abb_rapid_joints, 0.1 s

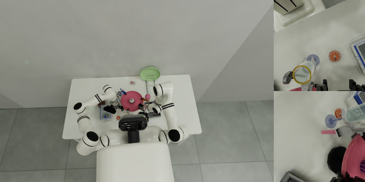R joints 107 89 -43 111 -23 -37 -98, 334 -68 116, 37 35 -86, 64 57 51, 6. L joints -61 -92 -56 -81 -70 89 -32, 331 107 145, 0 -10 -100, 45 89 -9, 49. Camera -187 -10 1438, 46 -3 -89, -9 -100 -1
T_ROB_R: MoveAbsJ [107.4,89.5,-42.6,111.4,-22.8,-37.0,-97.8], vmax, fine, tool0;
T_ROB_R: g_MoveTo 6.3;
T_ROB_L: MoveAbsJ [-60.6,-92.3,-55.9,-81.4,-70.2,88.5,-31.8], vmax, fine, tool0;
T_ROB_L: g_MoveTo 49.1;

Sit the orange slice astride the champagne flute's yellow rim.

T_ROB_R: g_MoveTo 0.0;
T_ROB_L: MoveAbsJ [-49.3,-92.5,-50.9,-89.9,-60.7,80.8,-24.6], vmax, fine, tool0;
